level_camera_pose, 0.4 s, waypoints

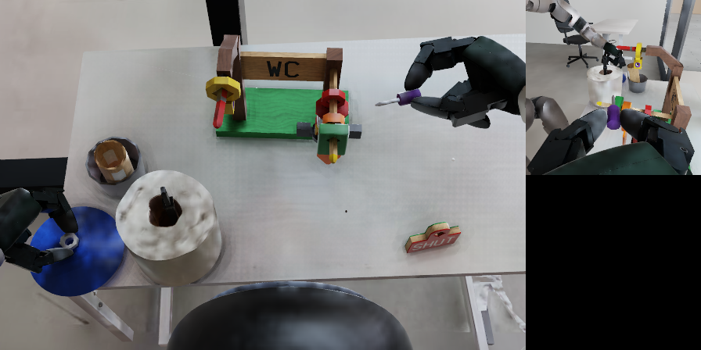R 153 564 386, -94 25 -22, -23 1 97, 12, tips -13 77 129, -13 98 127, -50 44 61. L -279 721 277, 68 73 -7, 7 2 100, 21, tips 26 72 121, 30 100 126, 53 42 46. Camera 766, -3 89 46, 100 3 0
R538641346406525478477501597012t500500500i500500500m500500500 L430680319568573493507502600021t500500500i500500500m500500500

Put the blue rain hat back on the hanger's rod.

R538641346406525478477501597000 L428655320567571478529502596000
